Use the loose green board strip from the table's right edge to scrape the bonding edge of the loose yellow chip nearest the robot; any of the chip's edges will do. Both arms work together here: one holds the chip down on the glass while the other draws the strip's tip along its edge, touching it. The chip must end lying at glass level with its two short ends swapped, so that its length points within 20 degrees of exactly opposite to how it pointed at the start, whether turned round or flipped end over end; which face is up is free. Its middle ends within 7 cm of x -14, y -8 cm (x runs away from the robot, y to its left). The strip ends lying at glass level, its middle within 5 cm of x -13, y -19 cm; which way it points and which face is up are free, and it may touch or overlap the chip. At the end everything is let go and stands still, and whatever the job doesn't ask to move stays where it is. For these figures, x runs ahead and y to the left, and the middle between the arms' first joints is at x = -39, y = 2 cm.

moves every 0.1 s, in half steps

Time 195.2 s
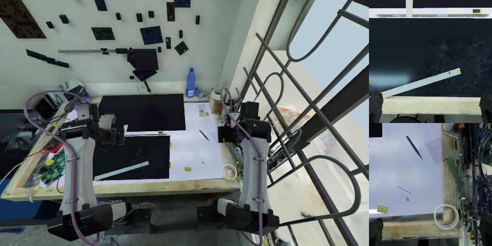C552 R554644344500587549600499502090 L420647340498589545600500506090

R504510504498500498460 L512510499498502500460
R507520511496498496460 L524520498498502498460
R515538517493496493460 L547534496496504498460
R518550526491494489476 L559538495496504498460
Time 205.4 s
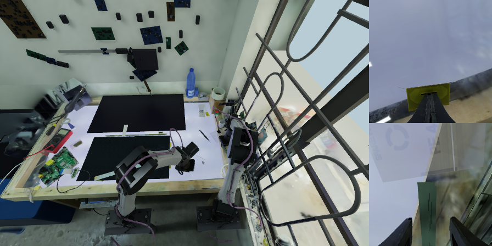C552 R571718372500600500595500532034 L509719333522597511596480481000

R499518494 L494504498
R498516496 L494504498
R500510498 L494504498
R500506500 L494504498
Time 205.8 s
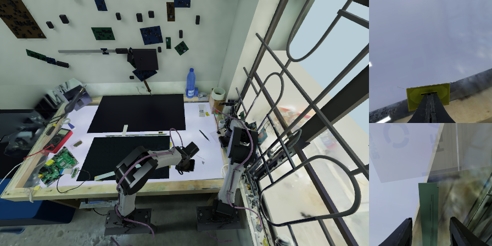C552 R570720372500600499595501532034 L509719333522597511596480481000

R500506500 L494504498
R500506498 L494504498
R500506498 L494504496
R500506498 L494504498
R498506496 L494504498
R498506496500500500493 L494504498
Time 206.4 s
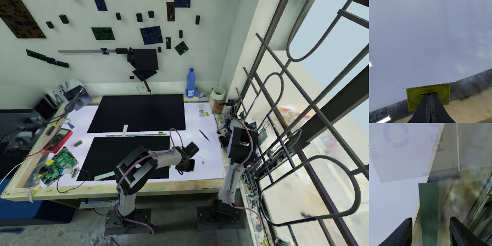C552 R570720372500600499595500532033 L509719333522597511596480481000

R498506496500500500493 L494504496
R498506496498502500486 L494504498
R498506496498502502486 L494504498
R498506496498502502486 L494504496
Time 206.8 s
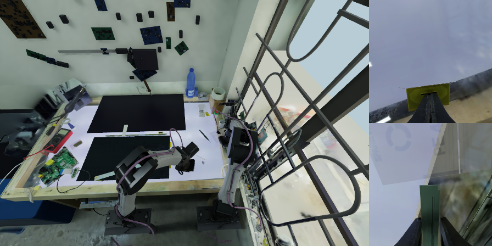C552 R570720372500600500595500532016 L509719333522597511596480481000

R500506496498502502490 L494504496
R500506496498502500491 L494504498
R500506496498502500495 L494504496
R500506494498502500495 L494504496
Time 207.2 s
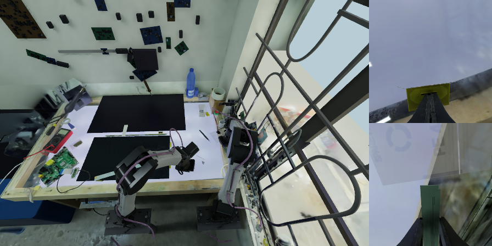C552 R570720372500600500595500532014 L509719333522597511596480481000

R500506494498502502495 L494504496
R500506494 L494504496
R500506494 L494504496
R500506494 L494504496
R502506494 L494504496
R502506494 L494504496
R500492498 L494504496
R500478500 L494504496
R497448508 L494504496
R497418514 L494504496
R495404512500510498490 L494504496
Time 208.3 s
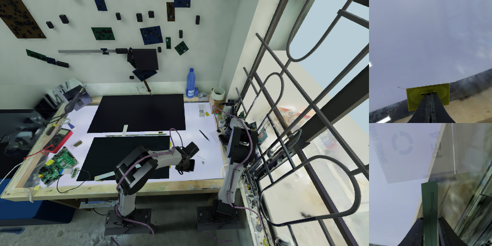C552 R570717373500600499595501533013 L509719333522597511596480481000

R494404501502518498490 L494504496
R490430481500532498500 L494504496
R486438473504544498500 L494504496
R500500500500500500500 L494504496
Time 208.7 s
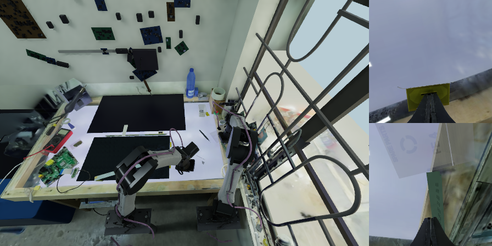C552 R568712373499600497597501523000 L509719333522597511596480481000

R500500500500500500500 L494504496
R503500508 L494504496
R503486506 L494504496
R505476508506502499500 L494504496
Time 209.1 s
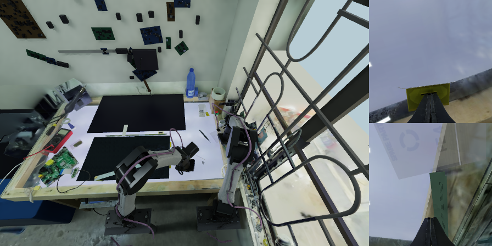C552 R568714372499600495597502524000 L509719333522597511596480481000

R505476508506502499500 L494504496
R503476508 L494504496
R503476506 L494504496
R509480509508496499532 L494504496
R513484509510492499532 L494504496
R513486511510490499519 L494504496
R513488509512488499500 L494504496
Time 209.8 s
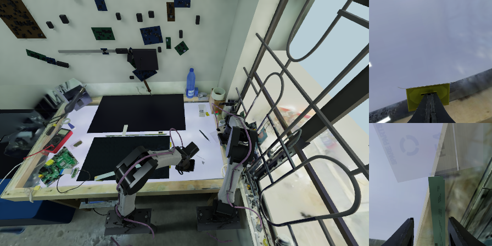C552 R568715373499600497596501527031 L509719333522597511596480481000

R515492507512486499500 L494504496
R516492505510488499500 L494504496
R511486507510490499500 L494504496
R507482507508494499500 L494504496
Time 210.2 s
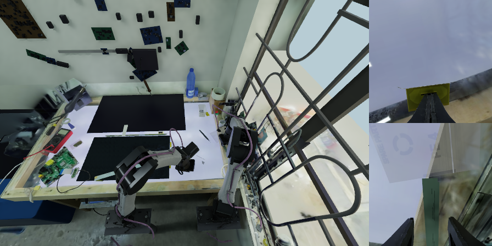C552 R570716374500600499595501531031 L509719333522597511596480481000

R506482504506496499500 L494504496
R506482502506498499500 L494504496
R504482502506498499500 L494504496
R504484502 L494504496
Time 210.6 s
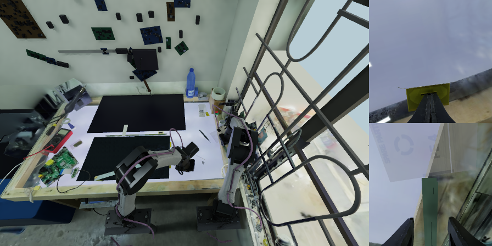C552 R570715374500600501595500533031 L509719333522597512596480481000

R504488502 L494504496
R502496500 L494504496
L494504496
L494504496
L494504496
R498514496498500500500 L494504496
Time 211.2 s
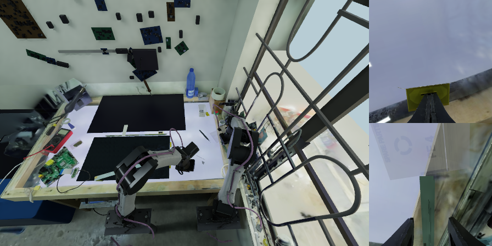C552 R571714374501600502594499533031 L509719333522597512596480481000

R499522494496500502500 L494504496
R499528492 L494504496
R499528494496502502500 L494504496
R499532494494502501500 L494504496
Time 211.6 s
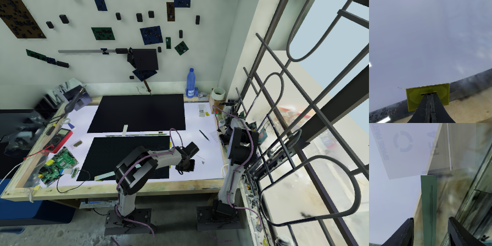C552 R570715373500600502594499533031 L509719333522597512596480481000

R498528496494502501500 L492504495
R498530496 L494504496
R498534496494502501500 L494504496
R499538494494502501500 L494504496
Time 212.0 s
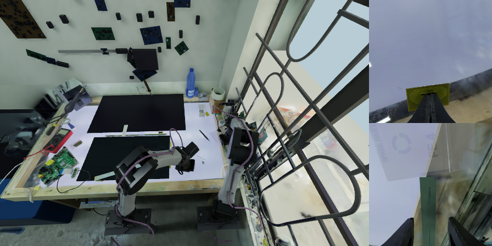C552 R571715374501600503594499533031 L509719333522597512596480481000

R499542494492502501500 L492504495
R497540492492502501500 L492504495
R497536494492502501500 L494504496
R497530492492502501500 L494504496
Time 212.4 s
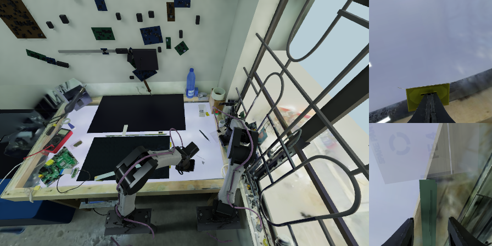C552 R570717374501600502594499533031 L509719333522597512596480481000

R499528494492502501500 L492504495
R499528494492502501500 L494504496
R499528492492502501500 L494504496
R499522494 L494504496
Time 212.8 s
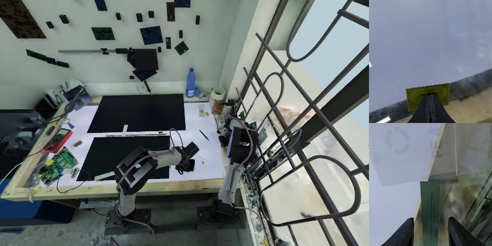C552 R570719373500600500594500533031 L509719333522597512596480481000

R498510498 L492504495
R498508500 L492504495
R498508500 L494504496
R500506500500500500493 L494504496
R500506500500500500493 L492504495
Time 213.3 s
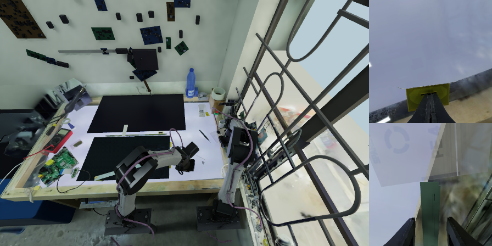C552 R570720373500600500594500533027 L509719333522597512596480481000

R500506498498500500486 L494504496
R498506498498500502486 L492504495
R498506498498500502488 L494504496
R498506498498500502491 L492504495
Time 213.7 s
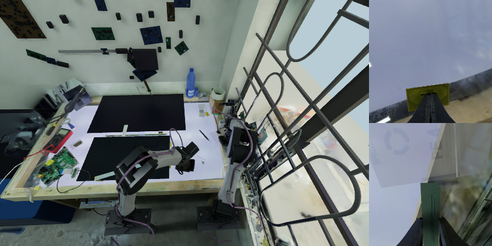C552 R570720373500600500594500533014 L509719333522597512596480481000

R498506498498500500494 L494504496
R500506498498500500495 L492504495
R500506498 L494504496
R500506498 L492504495
R500506498 L492504495
R500506498 L492504495
R500506498 L492504495
R500506498 L492504495
R498506498 L492504495
R498506498 L492504495
R500500498 L492504495
R500492500 L492504495
R500478502 L492504495
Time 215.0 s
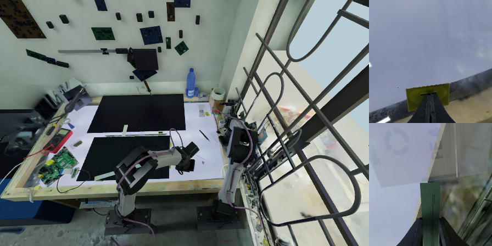C552 R570720373500600500594500533014 L509719333522597512596480481000

R498464504 L492504495
R495442508 L492504495
R493422513 L492504495
R495414508502510500490 L492504495
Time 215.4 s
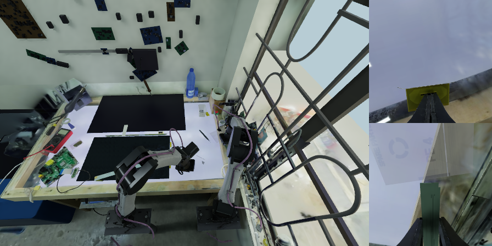C552 R571715375500600500595500532014 L509719333522597512596480481000

R490414497502518500490 L492504495
R484434479500530500490 L492504495
R480442474504540498490 L492504495
R474440472510550495490 L492504495
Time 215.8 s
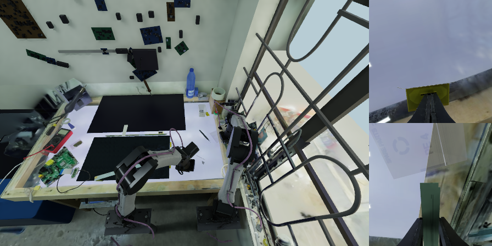C552 R570711374499600497598501521014 L509719333522597512596480481000

R471440463513560493490 L492504495
R469440465515568491490 L492504495
R471444465517574491490 L492504495
R469450463519580490490 L492504495
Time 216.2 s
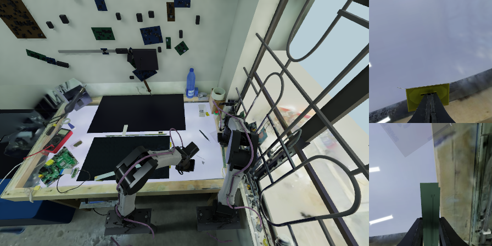C552 R563707365501600497599499488014 L509719333522597512596480481000

R469456459519582490490 L492504495
R467460459519586490490 L492504495
R469462461521588490490 L492504495
R469472461521590488490 L492504495
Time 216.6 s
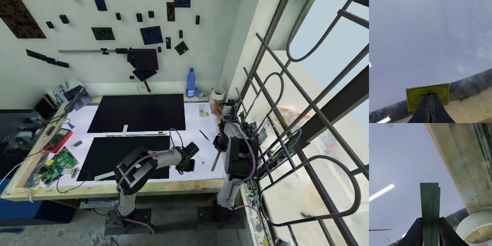C552 R557706356504600498587495451014 L509719333522597512596480481000

R471480461519590488490 L492504495
R473486464519588488490 L492504495
R477490466519586488490 L492504495
R481486468521582488490 L492504495
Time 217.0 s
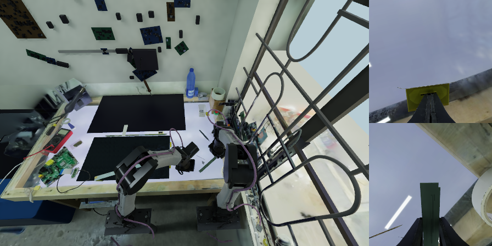C552 R551708347509600497561493421014 L509719333523597512596480481000

R482484472521580490490 L492504495
R488494481521572490490 L492504495
R491506485519568490490 L492504495
R497510494517556489490 L492504495
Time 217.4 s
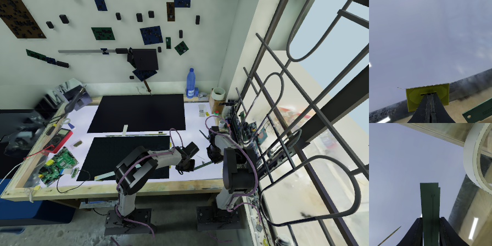C552 R548711342511599497531494405014 L509719333523597512596480481000

R500506500517546491490 L492504495
R505496508515532493490 L492504495
R507490509513518493490 L492504495
R507486509511510493490 L492504495
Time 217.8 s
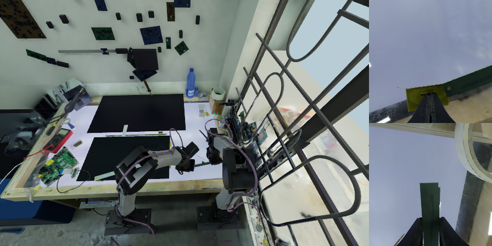C552 R547713342512599499516497401014 L509719333523597512596480481000

R508486505507504493490 L492504495
R506486502506502495490 L492504495
R506486502504500494490 L492504495
R506486500504500494490 L492504495
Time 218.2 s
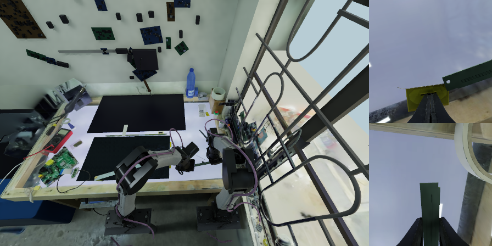C552 R547713342514599500515498401014 L509719333523597512596480481000

R504486502504500496490 L492504495
R502488500 L492504495
R502494498 L492504495
L492504495
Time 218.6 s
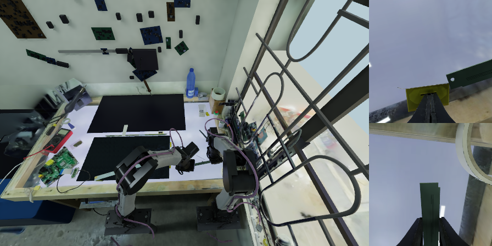C552 R548711343515599502515500401014 L509719333523597512596480481000

R500502496 L492504495
L492504495
L492504495
R499506492 L492504495
R497510486 L492504495
R495514490 L492504495
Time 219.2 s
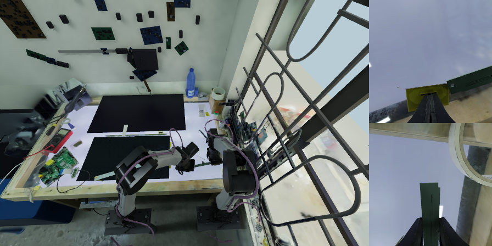C552 R548712340515599500515497401014 L509719333523597512596480481000

R492512499 L492504495
R491508511 L492504495
R489510513 L492504495
R485510513 L492504495
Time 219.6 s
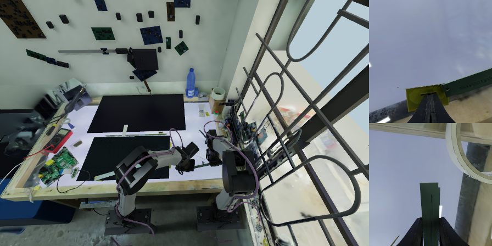C552 R547713340515599500515498401014 L509719333523597512596480481000

R481510512 L492504495
R479510512 L492504495
R479512512 L492504495
R483512513 L492504495
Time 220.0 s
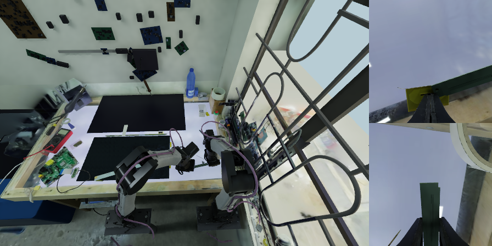C552 R545713340516599501516498401014 L509719333523597512596480481000

R479512512 L492504495
R475512514 L492504495
R473512514 L492504495
R471514514500502506490 L492504495
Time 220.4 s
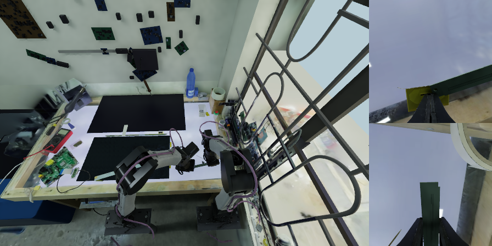C552 R544713340519598501516498401014 L509719333523597512596480481000

R469514513501502508490 L492504495
R471514514501502508490 L492504495
R473514514501502510490 L492504495
R473514514501502510490 L492504495
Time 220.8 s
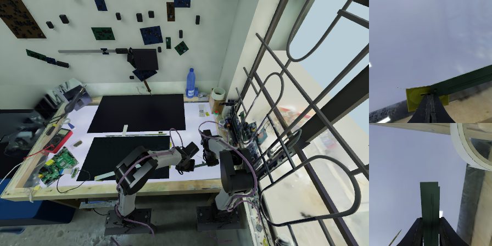C552 R544713340521598501516498401014 L509719333522597512596480481000

R473514514501502512490 L492504495
R473514514501502512490 L492504495
R473514514501502512490 L492504495
R473514514501502510490 L494504496
R473514514501502510490 L492504495
R481512514501502512490 L492504495
R489512517501502512490 L492504495
R495512518501502512490 L492504495
R495510518501502510490 L492504495
R497508518503500510490 L492504495
R501506518503498510490 L492504495
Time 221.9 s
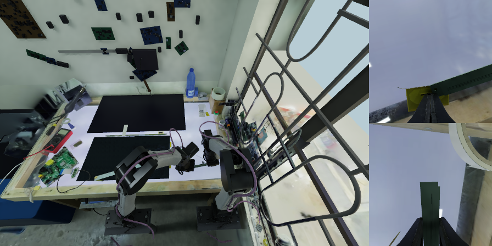C552 R545714340519598500515497401014 L509719333522597512596480481000

R505506516503498508490 L492504495
R503506514503498508490 L492504495
R499506512501496506490 L492504495
R497506512501496506490 L492504495
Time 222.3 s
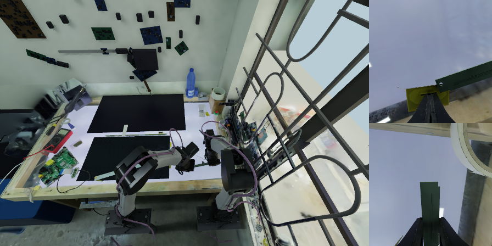C552 R546714341518598501514498401014 L509719333522597512596480481000

R495506510501498506490 L494504496
R495506510501498506490 L494504496
R495506510501498506490 L494504496
R495506510501498506490 L492504495
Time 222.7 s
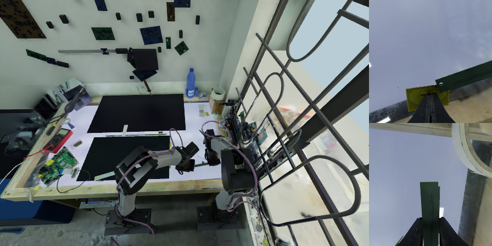C552 R546714341517599501515499401014 L509719333522597512596480481000

R495504508 L492504495
R496504506 L492504495
R498504504 L492504495
R500502504 L494504496
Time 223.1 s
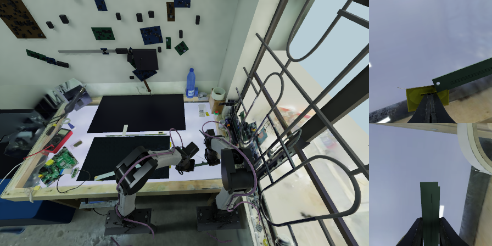C552 R545715342515599501515499401014 L509719333522597512596480481000

L494504496
L492504495
R500498504 L492504495
R500498504 L492504495
R500498502 L494504496
R500498502 L494504496
L492504495
L492504495
R500496500500500496490 L494504496
R500496500501500492490 L494504496
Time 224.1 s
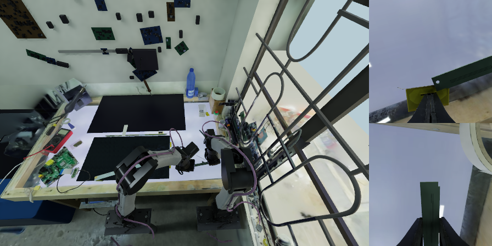C552 R545715342515599502515499401014 L509719333522597512596480481000

R496496502501500492490 L494504496
R494498500501502492490 L492504495
R490502499500502494490 L492504495
R488504497499502494490 L494504496
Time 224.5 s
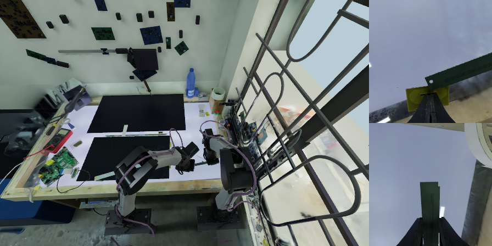C552 R544714343516599503516500401014 L509719333523597512596480481000

R490504497499502494490 L494504496
R490502499 L494504496
R490502499500504496490 L492504495
R492502497498504496490 L494504496
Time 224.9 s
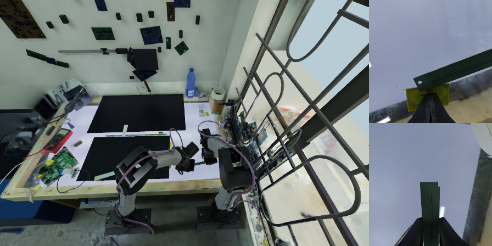C552 R541715343517599503517500401014 L509719333523597512596480481000

R494502498498504496490 L494504496
R494504498 L494504496
R497504494 L492504495
R501504492 L492504495
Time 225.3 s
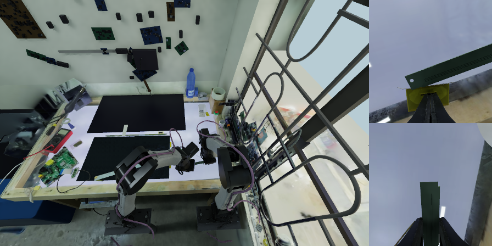C552 R540715344516599503516500401014 L509719333523597512596480481000

R503502492 L494504496
R503502492 L494504496
R503502492 L494504496
R503502492 L492504495
R503502492 L492504495
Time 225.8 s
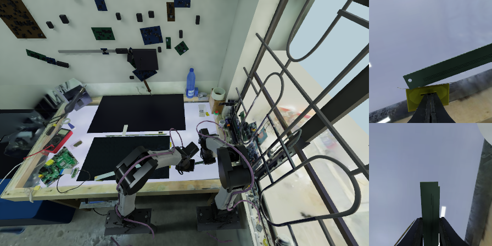C552 R540715344517599503515500401014 L509719333523597512596480481000

R505502492 L494504496
R506502495 L494504496
R506502495 L494504496
R504502494 L494504496
R504502496 L494504496
R504502496 L492504495
R504502496 L492504495
R504502496 L494504496
R504502496 L495504494
R504502496 L494504496
R504502496 L492504495
R504502496 L492504495
R504502496 L494504496
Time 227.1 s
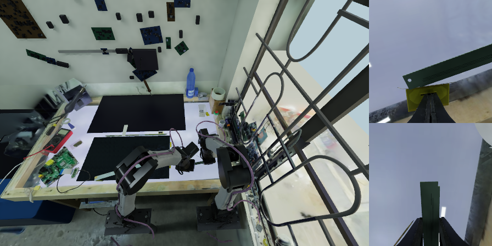C552 R540715344518598502514500401014 L509719333523597512596480481000

R504502496 L495504494
R504500496 L494504496
R502500496 L494504496
R502500496 L494504496
L494504496
R503502492 L494504496
R503502488 L494504496
R509502487 L494504496
R515502487 L494504496
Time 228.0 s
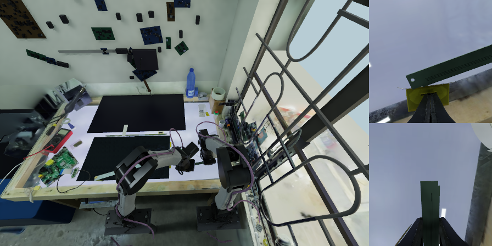C552 R540716343519598503514500401014 L509719333523597512596480481000

R521500488 L494504496
R523500486 L494504496
R517496489 L494504496
R513496491500494502490 L494504496
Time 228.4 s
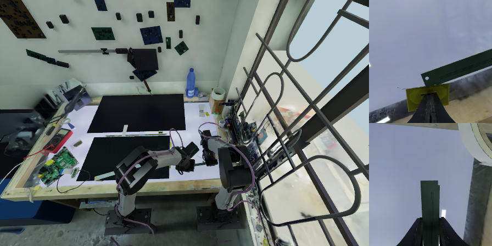C552 R544716342520598501512499401014 L509719333523597511596479481000

R511496493500492504490 L494504496
R513496493500494504490 L492504495
R515496493500494504490 L492504495
R513496493500492504490 L492504495
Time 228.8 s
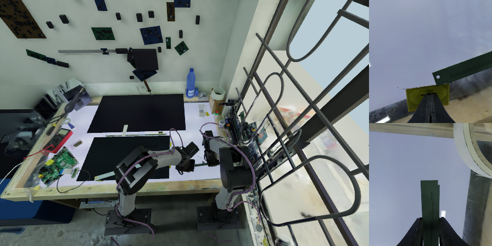C552 R546717341520598501512499401014 L509719333523597511596479481000

R506494495502492504490 L492504495
R500494496501492506490 L492504497
R496492498501492506490 L492504497
R496492498500494506490 L492504497
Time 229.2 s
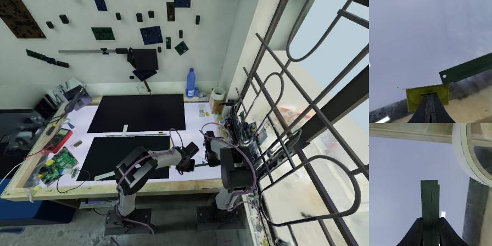C552 R548717341521598502513499401014 L509719332523597511596479481000

R494492498500494506490 L492504497
R494492498500494506490 L492504497
R492494497500494506490 L492504497
R490494497500496506490 L492504497
